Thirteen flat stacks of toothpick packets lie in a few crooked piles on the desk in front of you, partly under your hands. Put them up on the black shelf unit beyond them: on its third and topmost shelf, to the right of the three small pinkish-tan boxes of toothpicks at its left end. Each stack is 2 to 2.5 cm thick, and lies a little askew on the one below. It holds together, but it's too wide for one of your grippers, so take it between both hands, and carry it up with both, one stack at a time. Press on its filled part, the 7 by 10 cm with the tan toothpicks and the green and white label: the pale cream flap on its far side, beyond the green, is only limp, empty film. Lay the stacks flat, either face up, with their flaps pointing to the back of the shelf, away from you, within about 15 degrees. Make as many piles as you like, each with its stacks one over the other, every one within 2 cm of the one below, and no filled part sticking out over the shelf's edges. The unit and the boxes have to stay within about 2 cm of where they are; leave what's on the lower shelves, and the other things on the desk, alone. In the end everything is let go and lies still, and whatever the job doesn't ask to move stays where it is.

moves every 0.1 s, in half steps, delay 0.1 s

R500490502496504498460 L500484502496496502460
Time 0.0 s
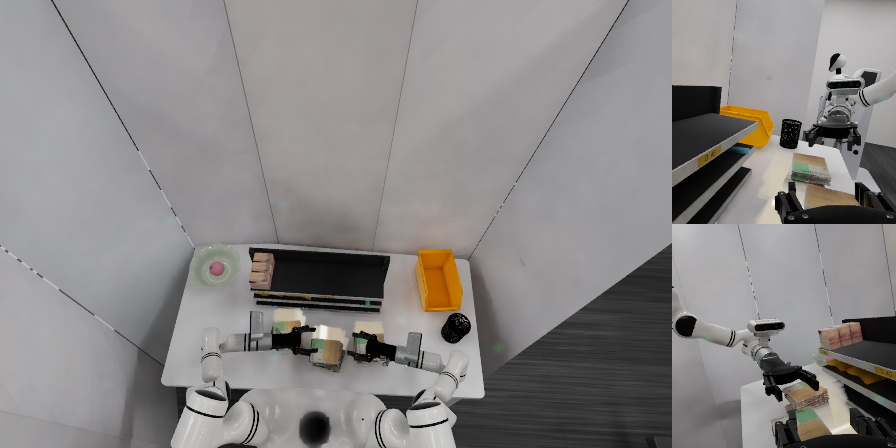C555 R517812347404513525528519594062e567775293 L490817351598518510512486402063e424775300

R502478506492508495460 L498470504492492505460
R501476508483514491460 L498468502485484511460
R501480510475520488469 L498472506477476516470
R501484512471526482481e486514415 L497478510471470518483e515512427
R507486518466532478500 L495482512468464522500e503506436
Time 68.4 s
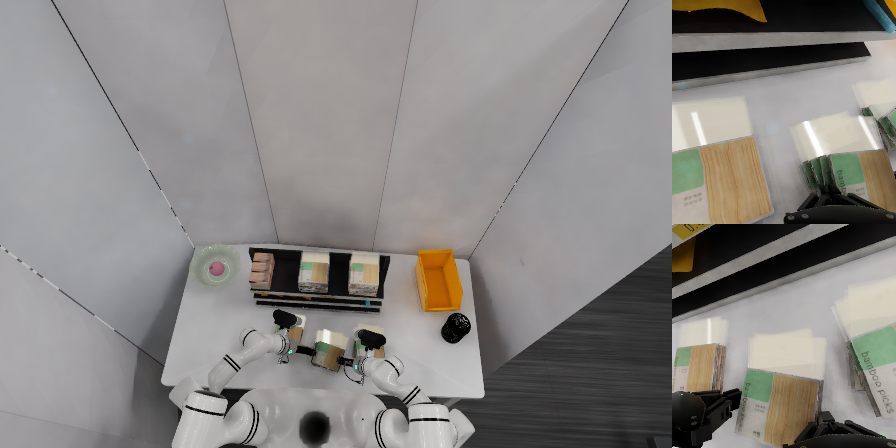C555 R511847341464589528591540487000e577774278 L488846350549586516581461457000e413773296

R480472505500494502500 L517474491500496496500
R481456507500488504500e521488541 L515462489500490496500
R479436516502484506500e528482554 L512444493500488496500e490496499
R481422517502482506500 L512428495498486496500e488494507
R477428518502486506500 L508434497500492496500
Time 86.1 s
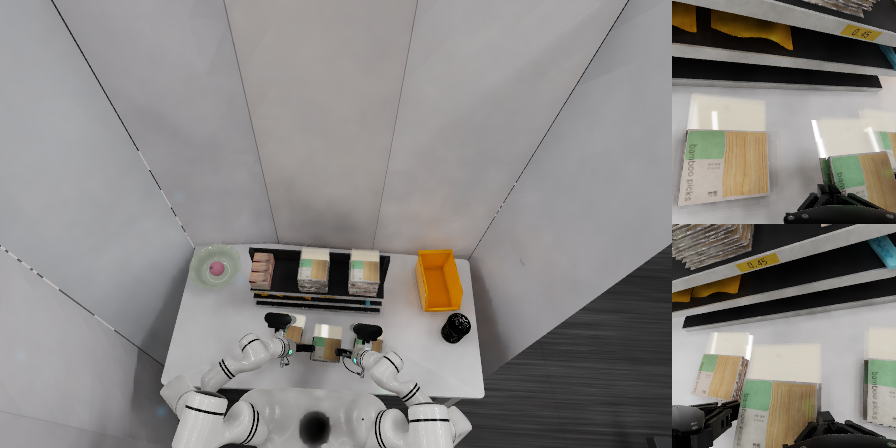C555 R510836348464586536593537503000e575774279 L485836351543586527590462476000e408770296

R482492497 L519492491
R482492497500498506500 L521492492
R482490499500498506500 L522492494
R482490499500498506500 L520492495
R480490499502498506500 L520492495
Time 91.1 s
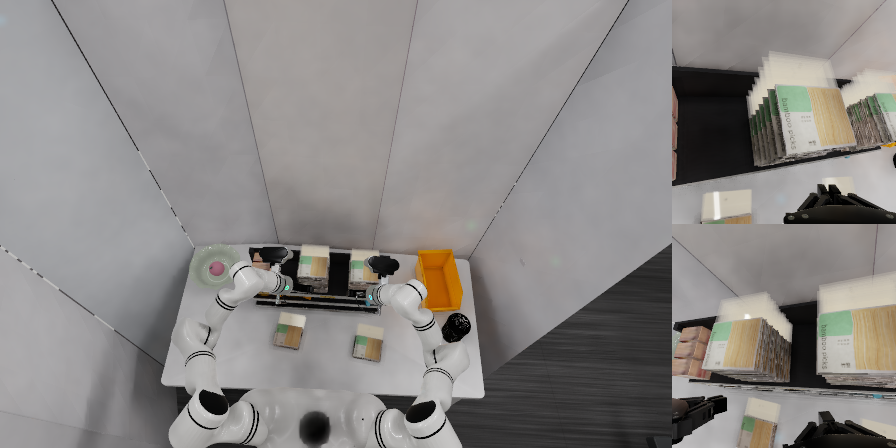C555 R520791378461585536592539506000e575756317 L487792382545585527589461476000e417750330

R571604436498508500500e517572374 L574600442500506498500
R566606439498508502500 L574600446
R568608443498508502500 L572602448498504498500e540556451
R568608445498510502500 L571604451498506498500
R566612445496510502500 L569606453
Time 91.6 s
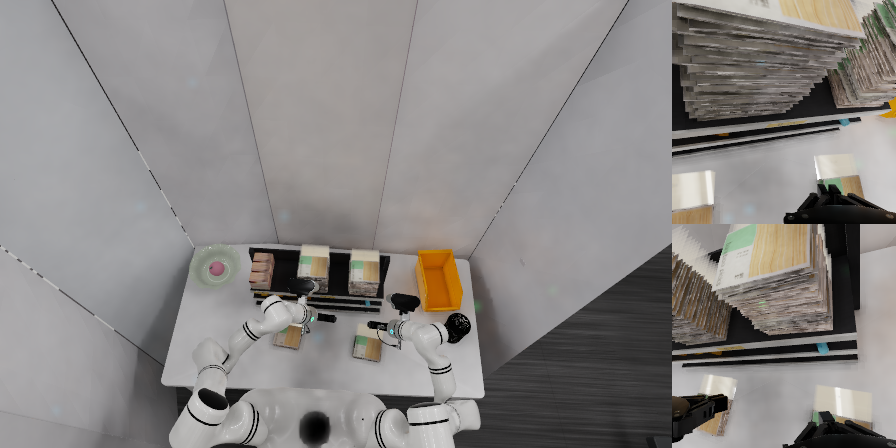C555 R537818363463585538592539503000e580771286 L505819368546585524588461471000e426765319

R561608451496508502500 L563602457500504498500
R553600456498508502500 L559596461e527514480
R536574469498506502500 L542572475e514502499
R521554480498506502500 L525548486500504498500
R508524495 L512520497
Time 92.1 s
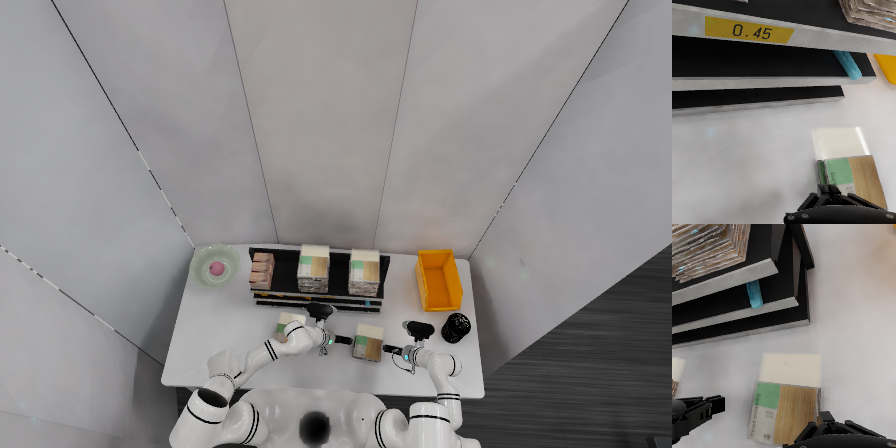C555 R551842352464585538592539498000e578773267 L518842359547585523586460469000e433771313

R500508496 L506504498
L504498500
hold
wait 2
R500514500 L502516500
R500530500 L502532500
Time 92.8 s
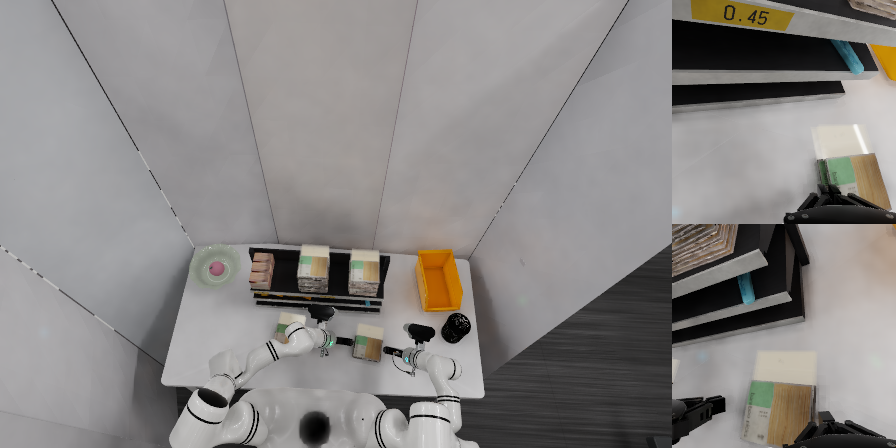C555 R551844352464585539592540497000e577773266 L519844359548585522586460468000e434771313

R498536498 L502536498
R494532500 L506530498e499488518
R486520503 L512520495e500484528
R480510503e508498503 L512508503
R474500506e510496503 L520498499
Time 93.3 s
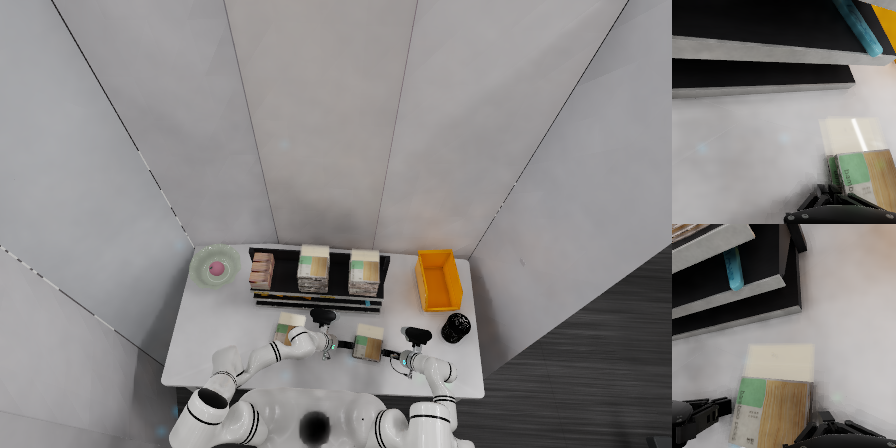C555 R549851352464585539592540497000e575774266 L520851358548585522586460469000e435769315

R478494506 L527494492
R482490505 L524492494e512482525
R478488504 L520488495e504478532
R478470504 L518468497
R480454503e524490502 L518450497
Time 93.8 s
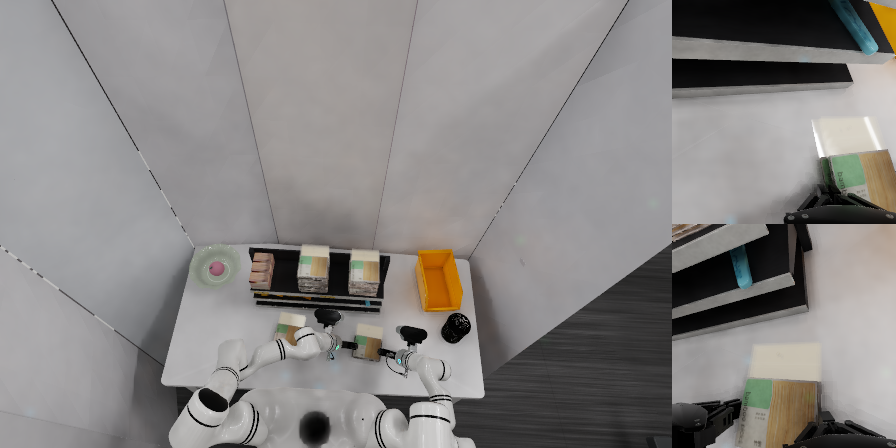C555 R547850352466586538592538496000e576773267 L522851358545586522587462469000e437766319

R484436503e530486504 L520432495
R482424501 L518420495e486470533
R482432505 L518428497e491468537
R480446503 L516440497
R480468503 L518464495
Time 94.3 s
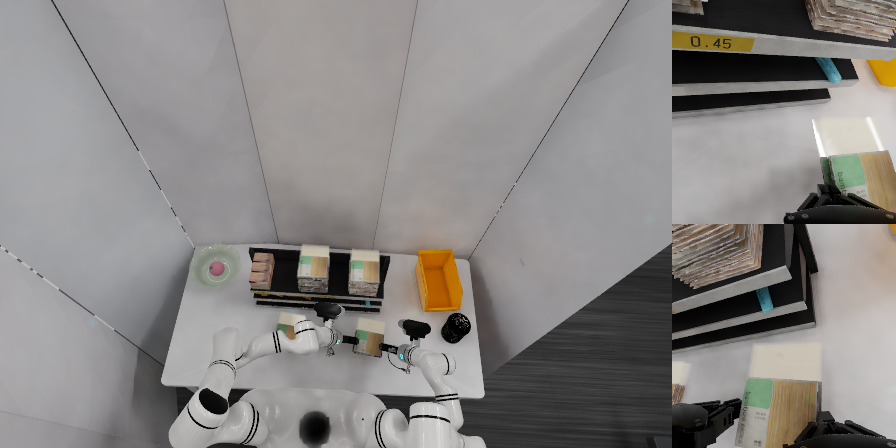C555 R547836352467586538592538495000e581771267 L523837358545586523587462470000e434762325

R480484503 L518482495
R480492501 L518490493
R480492501 L518490493
R480492501 L518490493
R480492503 L518488493
R482492503 L518488493
R482492501 L518490493
R482492501 L518490493
R482492503 L518490493
R482492503 L518490493
R482492501 L518490493
R482492501 L518490493
R482466503 L518464493
R480442503 L518438493
R481406507502494504500 L516402497502500496500
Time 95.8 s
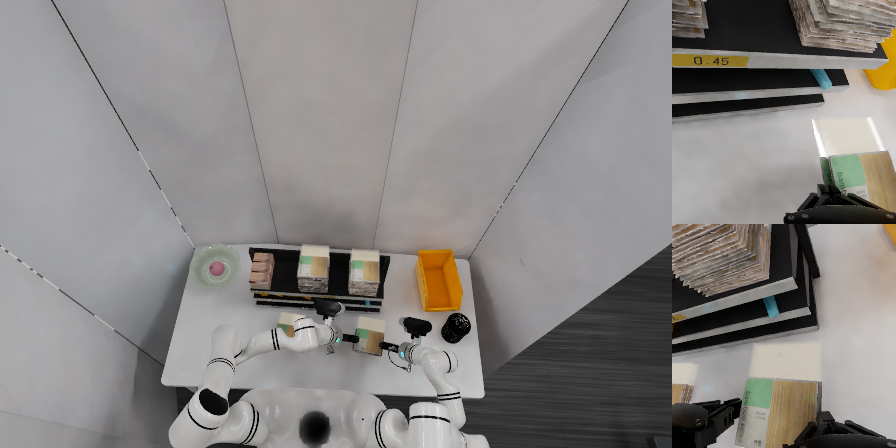C555 R547831352467586538592538495000e584770270 L522831358545586523587462470000e433759327

R478382506502492504500 L516380495
R477368512502490502500 L514366501502500496500
R475366514502490504500e530468602 L510362501500498494500
R472364524504486504500e523454619 L509362511502498494500
R468368530502486502500 L507366519502498496500
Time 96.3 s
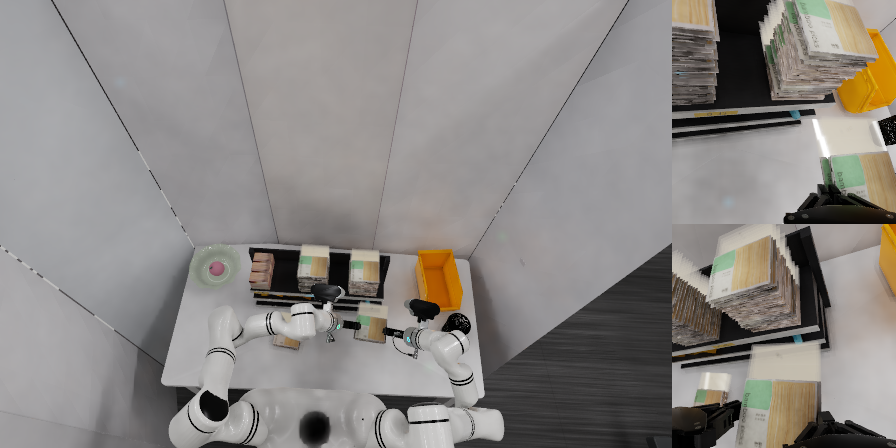C555 R546801355466586537592539496000e592763287 L521801360544586524589462473000e435747336

R468380559504484502500 L505378544502496496500
R468392581504482502500 L507390566502492494500e520438523
R470428607504484504500 L507428592502492494500e519458513
R471460624504486504500 L510464610500496494500
R474490628502492504500 L515490615500496494500
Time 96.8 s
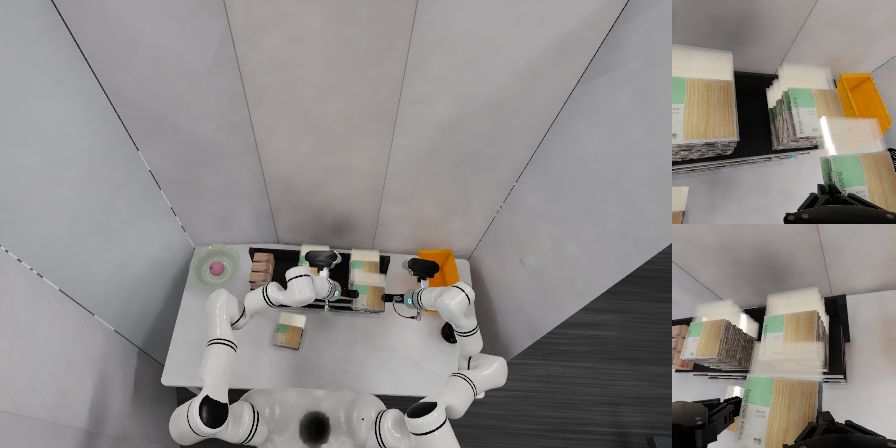C555 R543779374463586534592538506000e593745314 L518779378541587528591463479000e439732342

R477504626502494504500 L517502615501498492500
R479510598 L519508589501500492500
R479510574 L521508565500500494500
R481512538 L522510528
R483514511 L522510504
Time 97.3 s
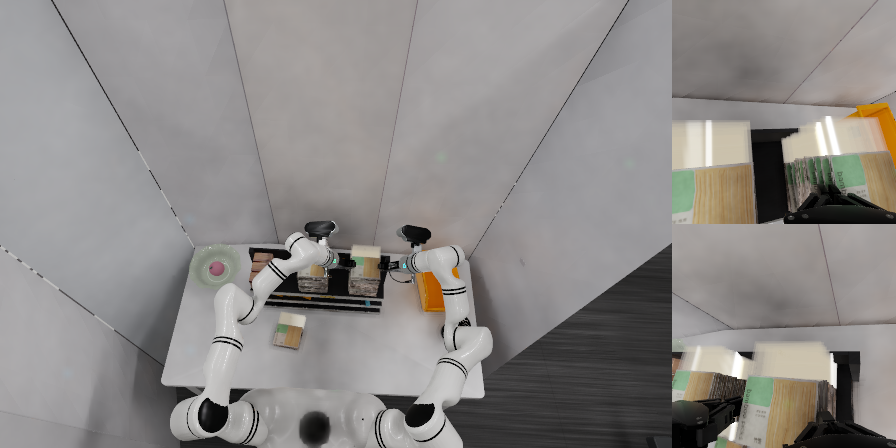C555 R542782400462586533592538508000e584736326 L517783402541586529591463481000e446726343

R486512499 L518510495500502494500
R490508499 L514506495500502494500
R502504500 L500502498
R514504501 L488504499
R520494501 L480494501
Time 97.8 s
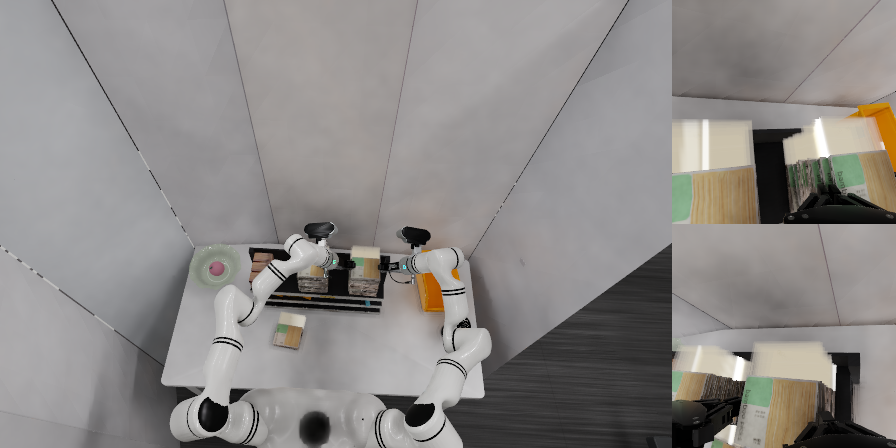C555 R543786400460586533592539510000e584738326 L517786402543586528590461480000e445728343

R526484500 L474484504
R516486501 L484486503
R506494502 L492496503
hold
hold
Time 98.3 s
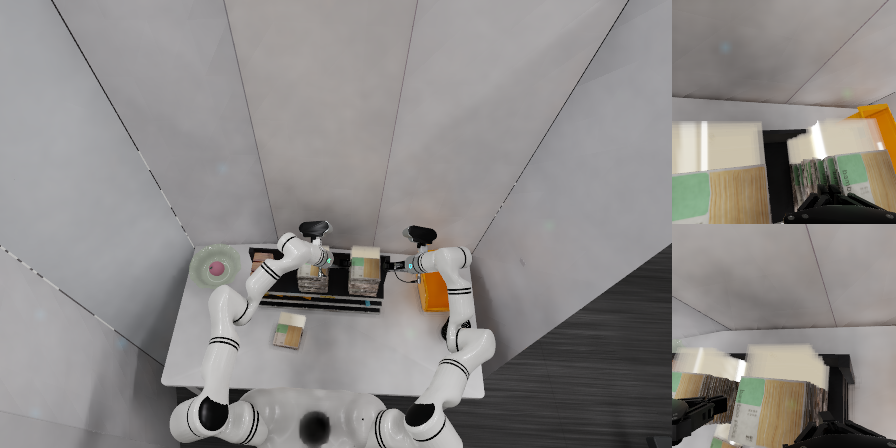C555 R546784400460585533591540509000e586736325 L514784403544585528590460480000e441728343

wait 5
R497480486 L495480486
R494460472 L492460473
R473462456502502500500 L471460458
R453476441 L448474446
R427516433500500500500 L418514444500502502500
R411548434500502500500 L406544445500504500500
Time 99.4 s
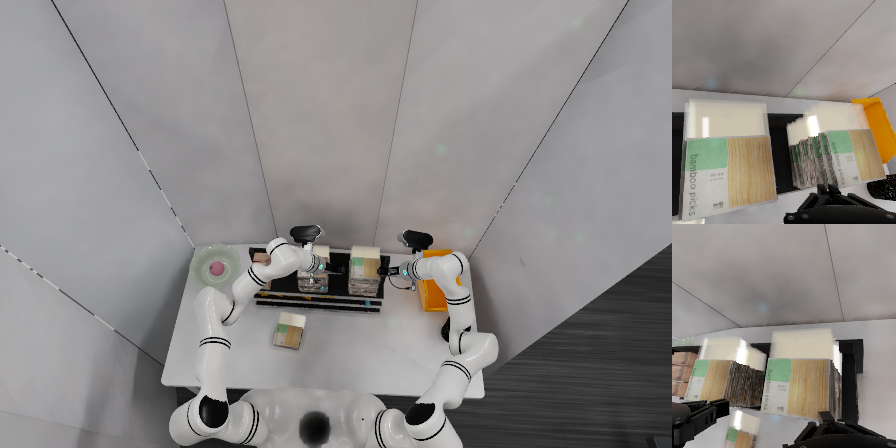C555 R538777390460585535591540508000e587739323 L507777392545585528589460479000e431730342

R405574439 L398572451498502500500
R408580449498502500500 L405580457
R410584455 L409586463500502500500
R409586459500502502500e435576465 L411588467
R411590461e435572457 L411592469498500500500e448564416
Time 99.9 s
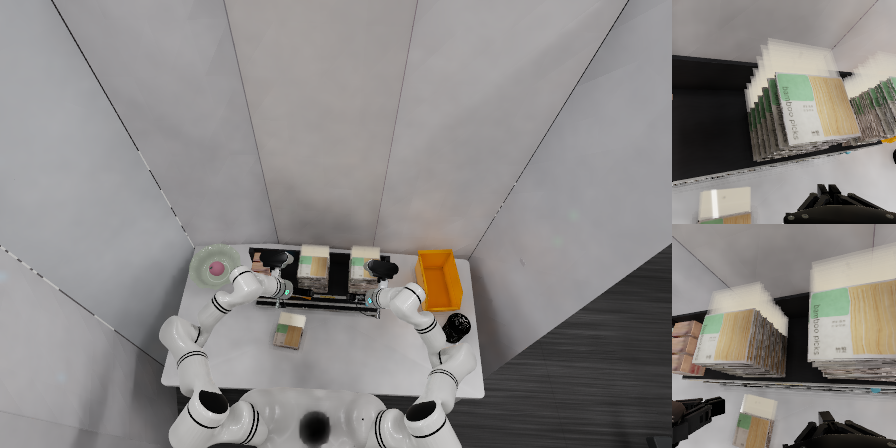C555 R516795377462586535592539505000e577756317 L483795380546585527588460475000e408746328

R409592461498504502500 L415594468e459558413
R413592464 L423596468498500498500
R413594466500502502500 L424596470
R417596468500504502500e463528465 L422600474498500498500
R418596470e466520474 L426600473
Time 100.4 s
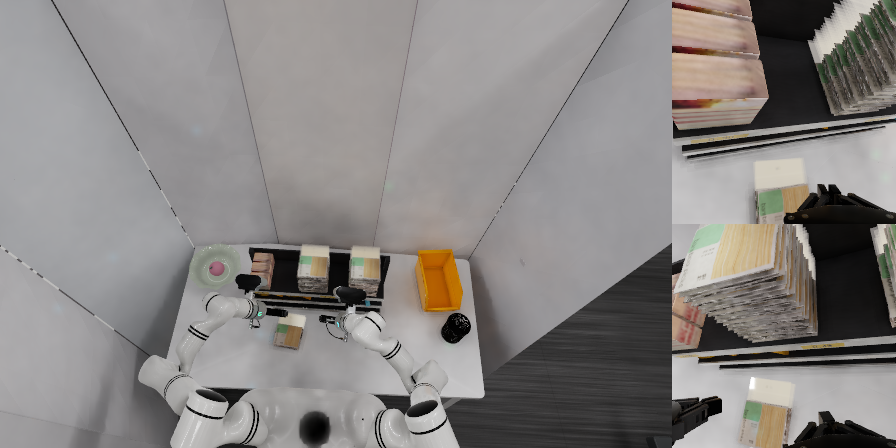C555 R494820368463586536592539502000e562769307 L461819373546585526588461472000e398758307

R428590477500502502500 L434594477498500498500
R432584477 L442588478
R450562482 L461566487
R467542488e491494513 L479548490
R484518497e501494514 L496520498
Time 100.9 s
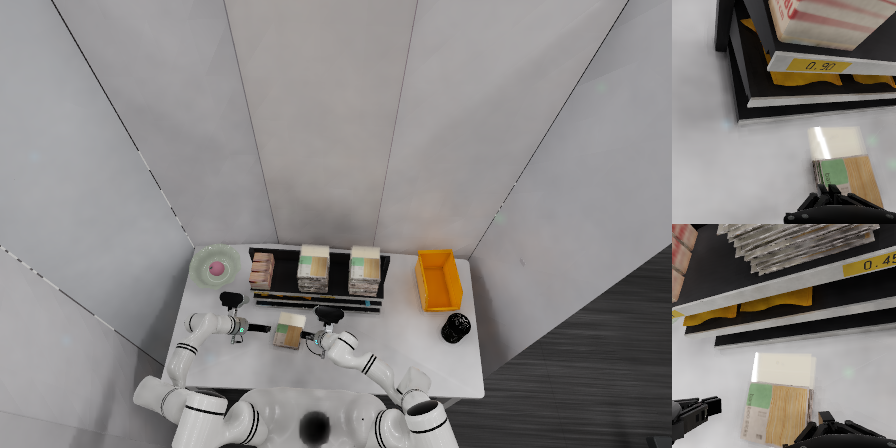C555 R479841363463585536592540500000e554773302 L445841369546585525587461471000e396762297

R496502500 L502506498
L504500502e508506501
Le508506501
L504502498
hold
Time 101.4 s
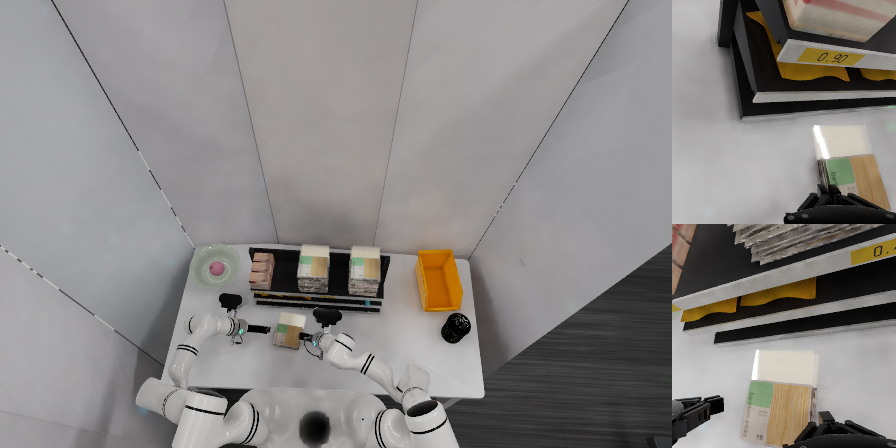C555 R478843363463585537592540500000e554772304 L445843368547585525587460472000e398763296

hold
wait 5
R500516500 L500516500
R500532500 L500532500
R500538498 L504534498
R494532498e501490520 L508530499
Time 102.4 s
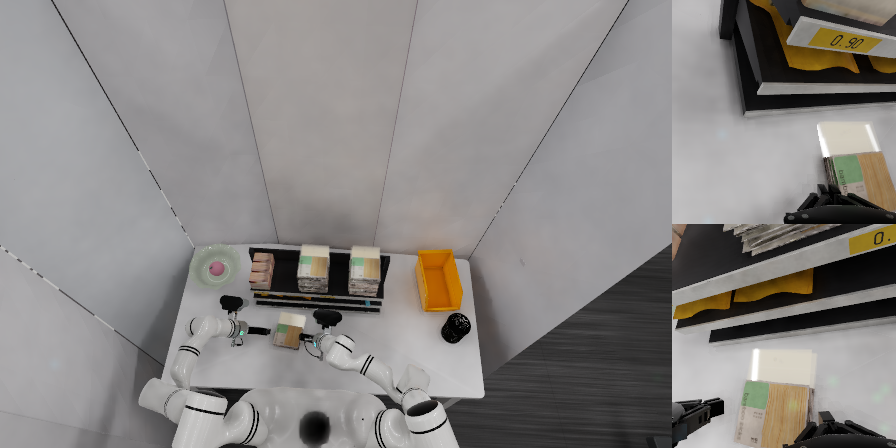C555 R478847363463585537592540501000e554772304 L445847368547585525587460472000e399765296

R486520501e498486528 L514520499
R484508507 L520512499
R474498504 L526500498
R468494500 L530492496
R474490500e488480531 L522492494
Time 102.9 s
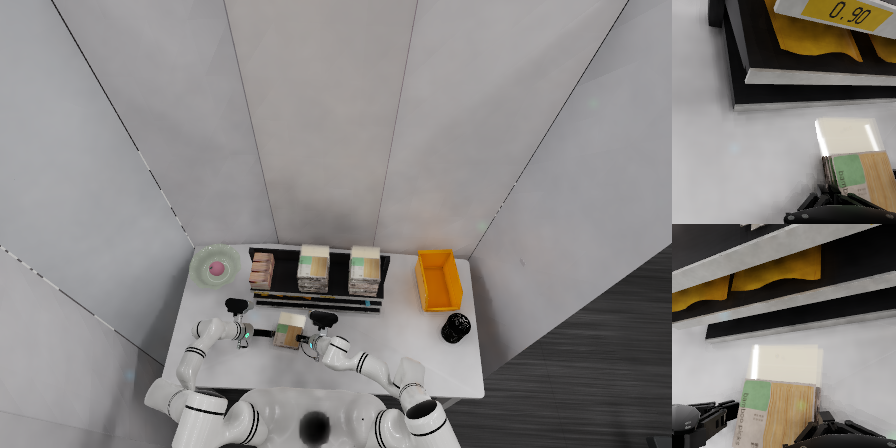C555 R475851363464586537592539500000e552770308 L449850368546585525588461473000e401766296

R476486498 L522490494
R478454500 L522460494
R478424498 L522430494
R474410498503498508500e515468543 L516420497
R476412496503496508500e516460547 L516420497
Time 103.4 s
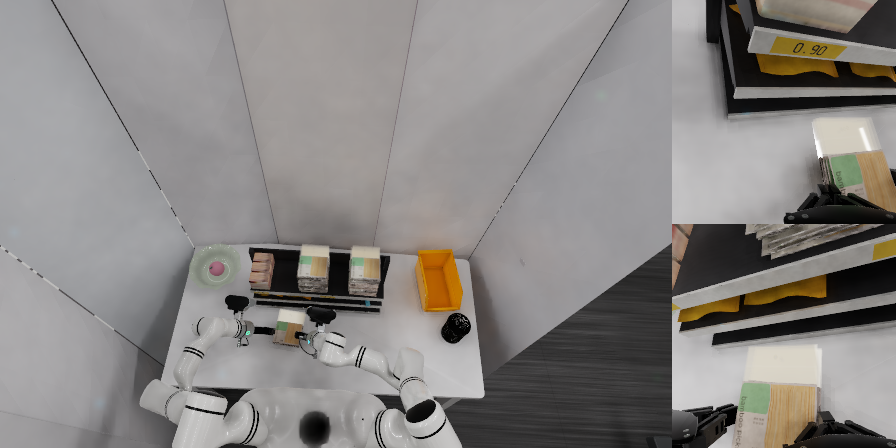C555 R475842364466587537593537498000e553766313 L450841367545586525588462473000e399765295

R476442500502492506500 L518452495
R478474500500496506500 L520482497e504502504
R477488494 L520494495
R478488496 L522494494
R478488496500498506500 L520494495
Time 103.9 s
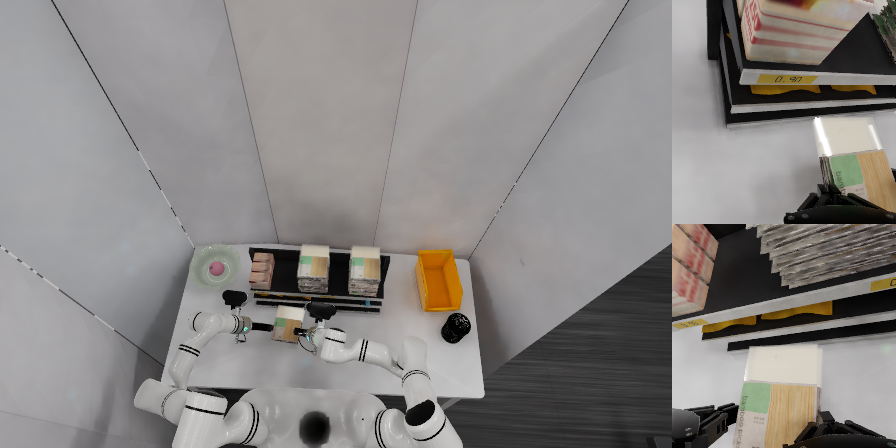C555 R475835364466586537593537499000e555761319 L449834368544586525589462473000e397763296

R478488496500498506500 L520494495
R478488496500496506500 L520494495
R476488496500496506500 L520494495
R476488496500498506500 L520494497
R478488496502498506500 L520494497
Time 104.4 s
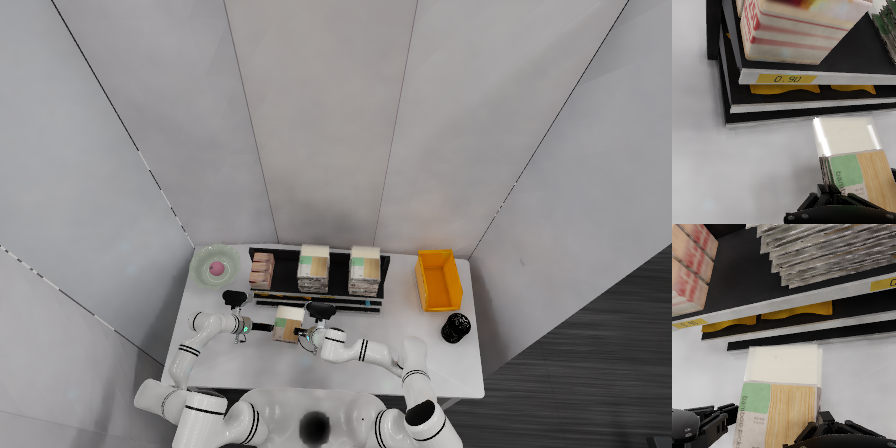C555 R475835364466586537593537499000e555761319 L449834367544586525588462473000e397763296

R478488496500496506500 L520496497
R475488494500496506500 L520496497
R476488496500498506500 L520494497
R476488496500498506500 L520494497
R476490496500496506500 L520494495
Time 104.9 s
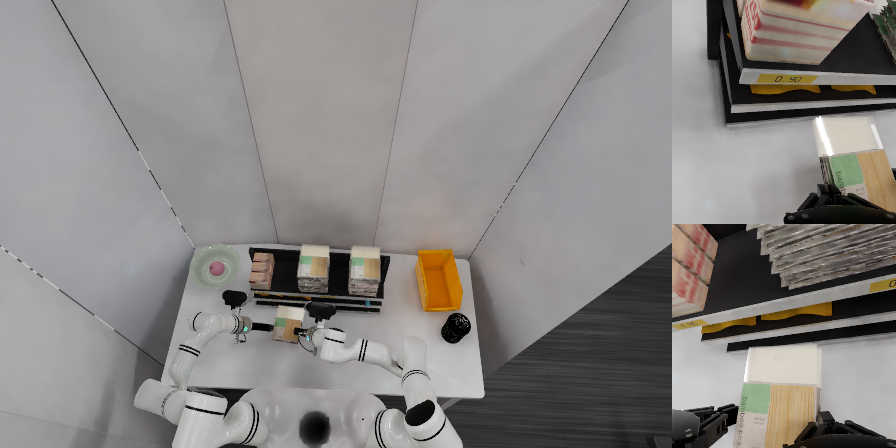C555 R475834364466586537593537499000e555761319 L449834367544586525589462473000e397763296

R476488496500496506500 L520494495
R475488494501496508500 L520494497
R475488494501498508500 L520494497
R476488496500498506500 L520494497
R476488496500496506500 L518496497
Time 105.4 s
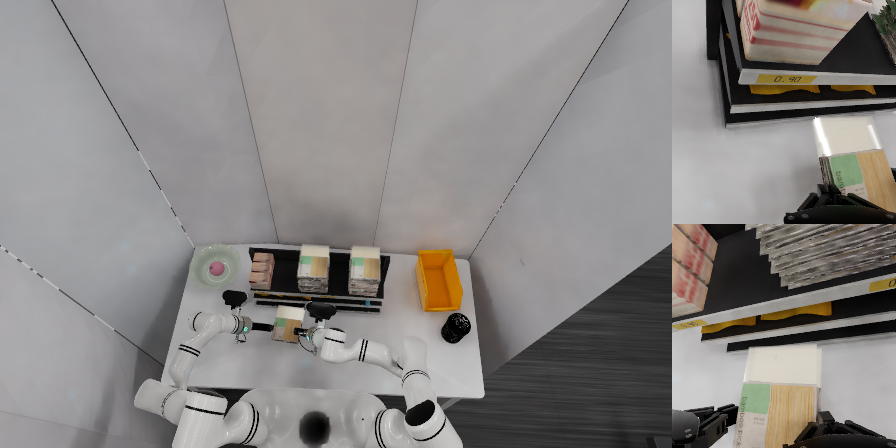C555 R475835364466586537593537499000e555761319 L450834367545586525588462473000e397763296

R475488494500496506500 L518496495
R476488496500496506500 L520494497
R476488496500496506500 L520494497
R478488496501498508500 L520494497
R478462496501498508500 L522468496
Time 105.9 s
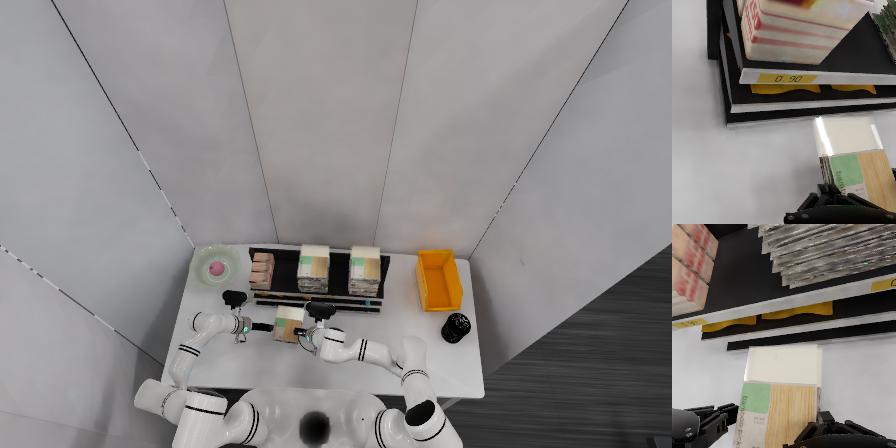C555 R475835364466587537593537499000e554761320 L449834367544586525589462473000e396762296

R480438496500496506500 L522442496
R482402499502496506500 L524406500
R486378499502496506500 L528382498500502496500
R490364503502494506500e504438550 L532368500
R492360503500492506500e502430550 L534366499502504496500
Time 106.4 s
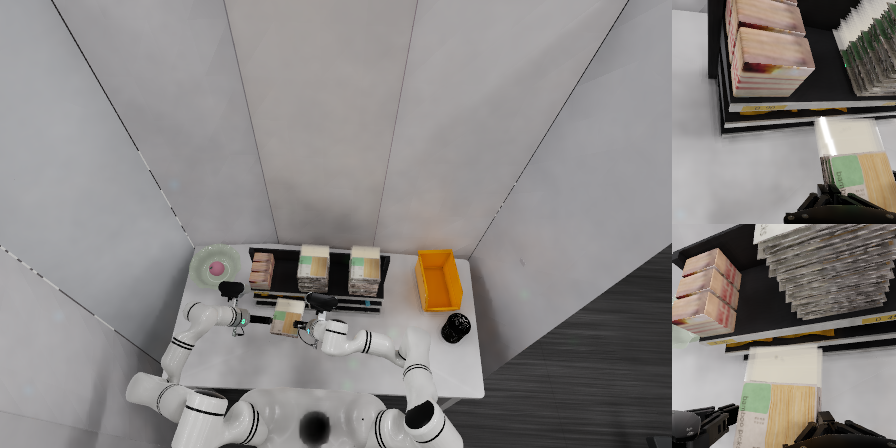C555 R476815364466587537593537499000e556754325 L451814368544586526589462476000e393756301

R497358508502492506500 L538362505502504496500e497450566
R499360510502492506500 L540364505502504496500e508444576
R507362518502490506500 L549366512502502496500
R512364523502490506500 L556368520
R521382545502492506500e509440517 L563382539504502496500
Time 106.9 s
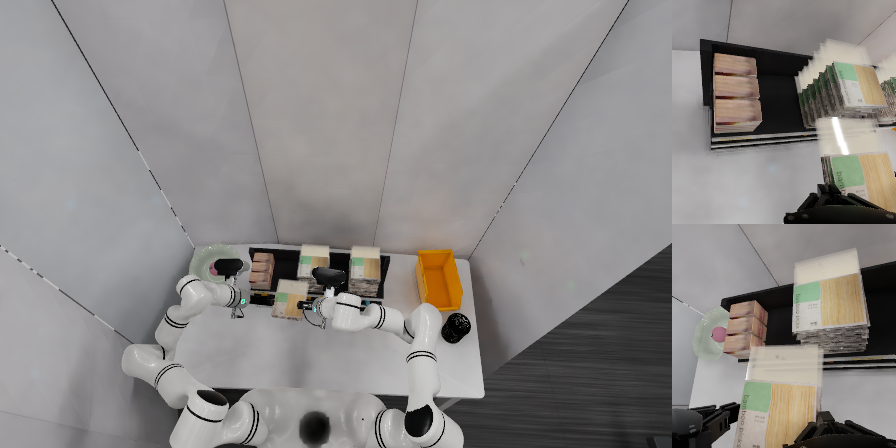C555 R482781368465587535593537502000e557736335 L456781371543586527590462479000e393742318

R527396560502490506500e515448511 L570398557504500496500
R530448580500492506500 L572444577
R529486598500494506500 L571484595502502496500
R523528599499496508500 L566526599
R515548595501498508500 L559546598504502494500
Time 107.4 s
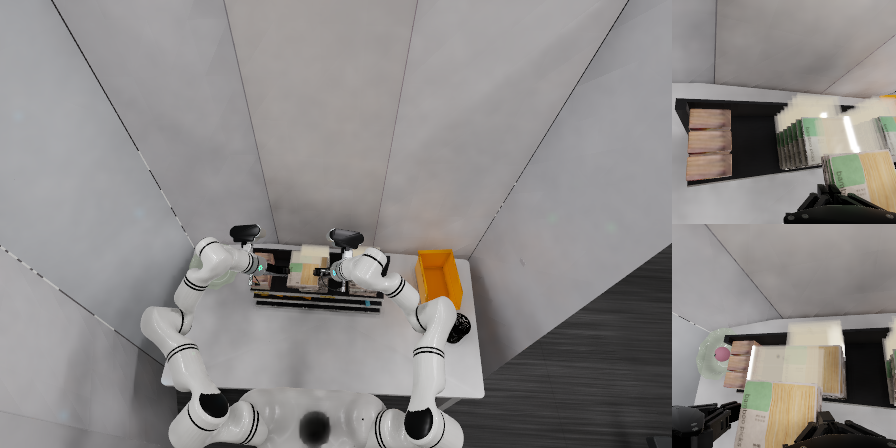C555 R494769389463586534593537508000e562726338 L468769390542587528591462481000e405728334

R503552572500498506500 L546548573
R494542551 L538538553
R486530523 L528526526
R480520503 L525518506
R482512495 L516512499
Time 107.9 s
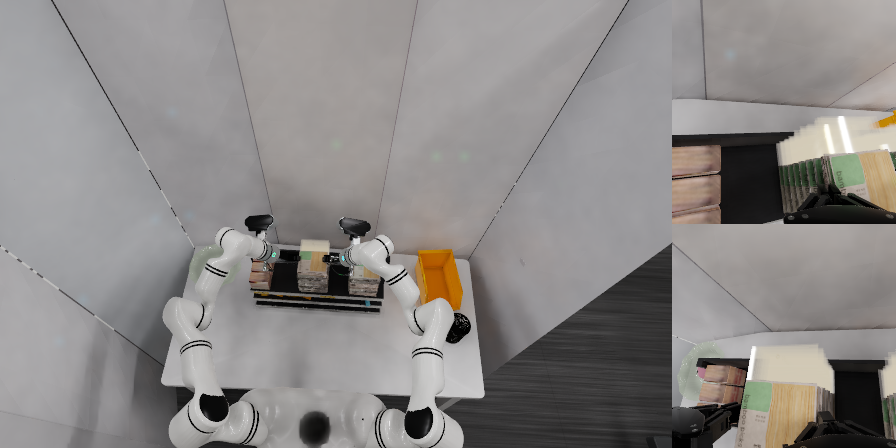C555 R499781404462586534592537508000e561729337 L473781405542586529591462481000e415730339

R488508495 L512506499
R498504494 L500504500
R510506495 L488506501
R518494497e510510495 L478496502
R524486498e510502497 L474484502
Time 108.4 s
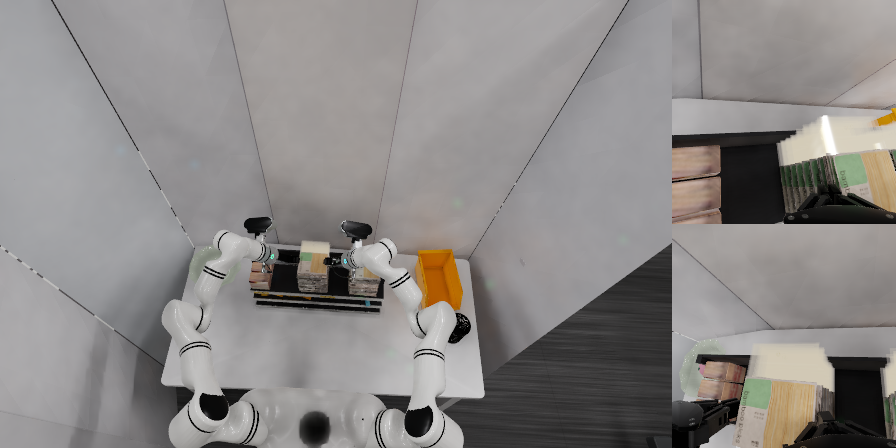C555 R500782404460585534591539510000e563731336 L472783405545585528589460480000e414732338

R518470497 L478464502
R518454497 L480452501
R512452501 L486454505
R510464499 L488464503
R506482500 L492480501
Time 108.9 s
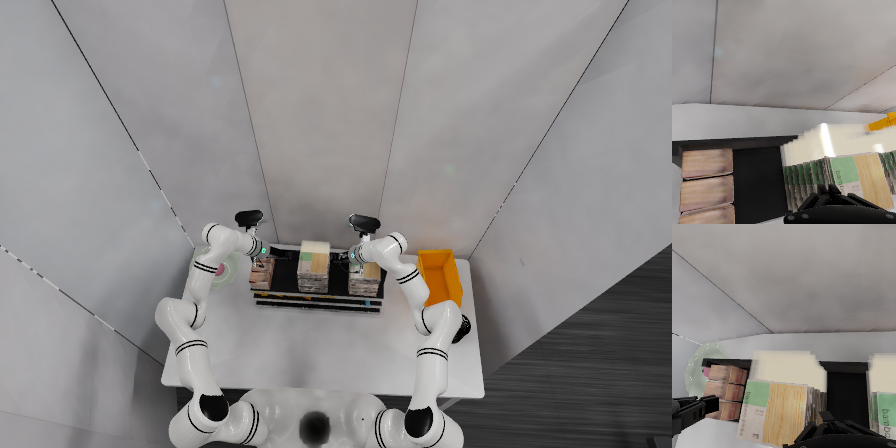C555 R504774403460585534591540509000e565728337 L468774406545585529589460480000e412727338

R502494500 L496492502
hold
hold
hold
R513492481498500500540 L505490484500500502540
R527482464500500500540 L507482465500500502540
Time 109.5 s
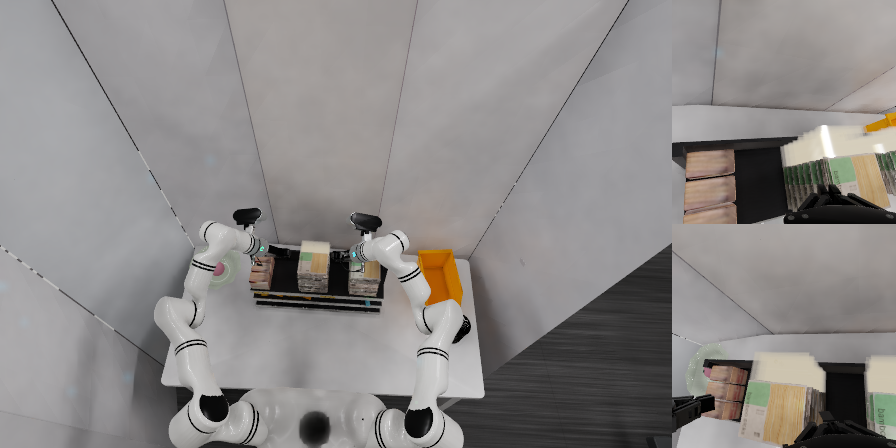C555 R505772402460585533591540510004e567727336 L467772405544585529589460480005e411726338

R543480455500500500540 L507480453500500500540
R550482448500502500533 L504480450500500500532
R552486446500502500520 L506484447500500500520
R552490444498500500509 L508486445500500500509
R554492442 L508492443
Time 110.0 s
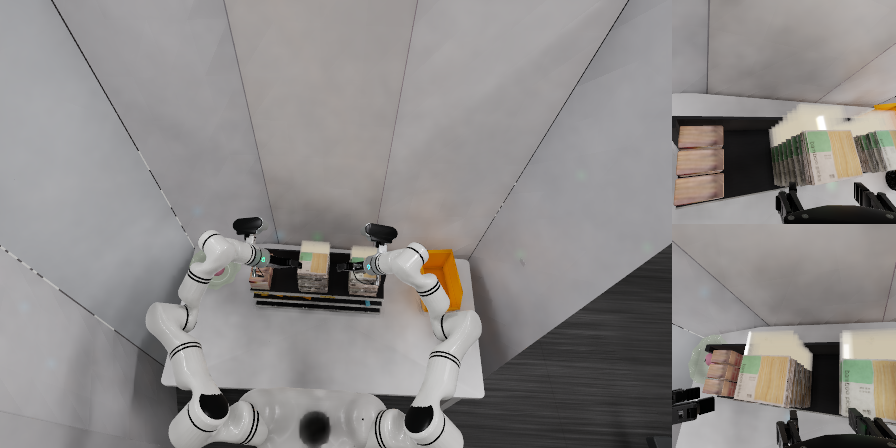C555 R515767389459585534591540510060e578730332 L470767393544585529589460481061e407727336

R554494442 L508494445
R547500452 L505498454
R537502463 L503500464
R521502480 L501500482
R508502493 L500500494
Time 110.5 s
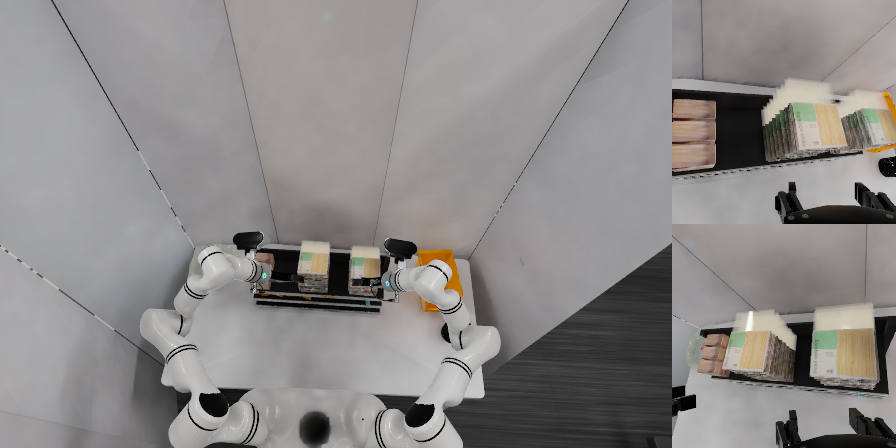C555 R526766377459585533591540509061e588732326 L472766381544585529589460480062e403729333

hold
hold
hold
hold
hold
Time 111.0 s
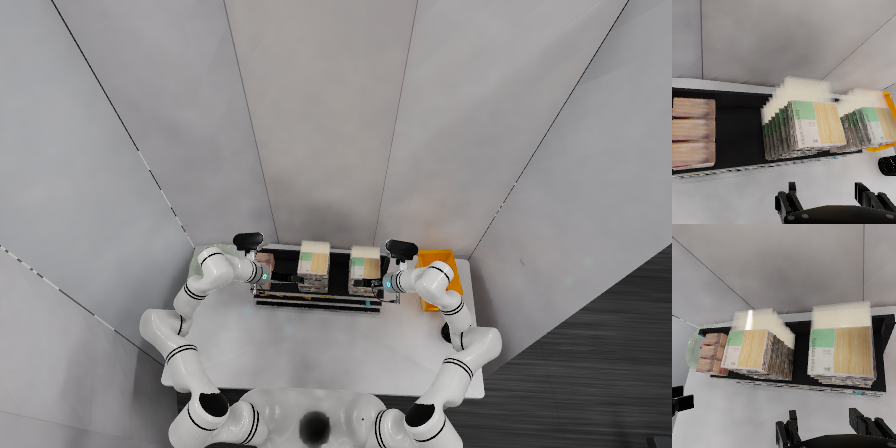C555 R526766377459585533591540509061e588733325 L472766381544585529589460480062e403729333

hold
hold
hold
hold
hold
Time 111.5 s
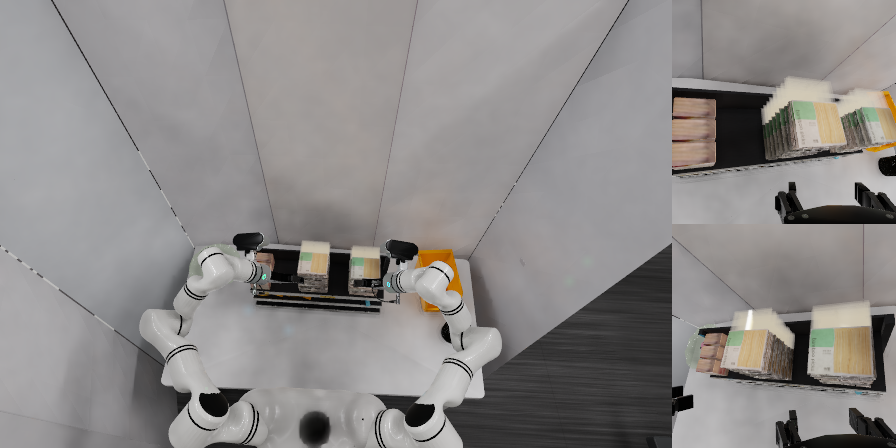C555 R526766377459585533591540509061e588733325 L472766381544585529590460480062e403729333

hold
hold
hold
hold
hold
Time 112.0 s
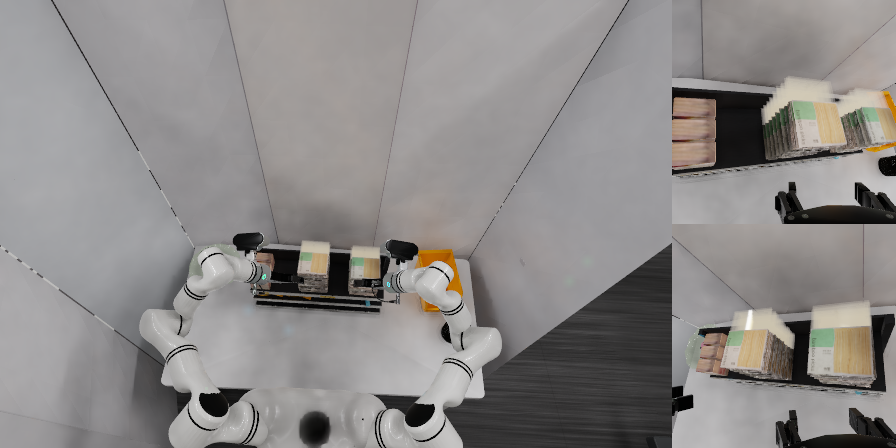C555 R526766377459585533591540509061e588733325 L472766381544585529590460480062e403729333

done
